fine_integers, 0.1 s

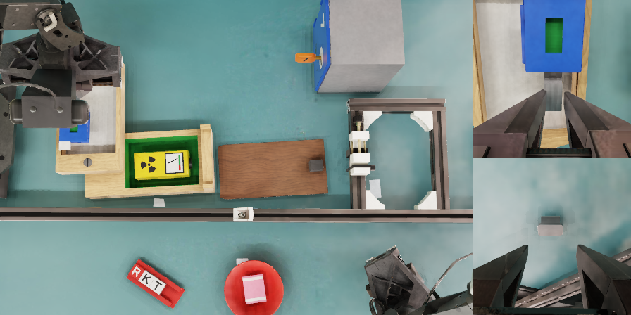R -215 -232 51, 22 -36 -91, 86 52 0, 40. L 57 263 86, -22 12 -97, -3 99 13, 13. Camera -162 14 804, 18 1 -98, 1 -100 -1
-21482,-23191,5146,13528,23882,-2936,3964,5737,26328,8581,716,-29182,-1837,1319

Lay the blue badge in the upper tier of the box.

-21494,-23183,5152,13540,23877,-2942,3994,5926,26151,7789,726,-29178,-1935,0
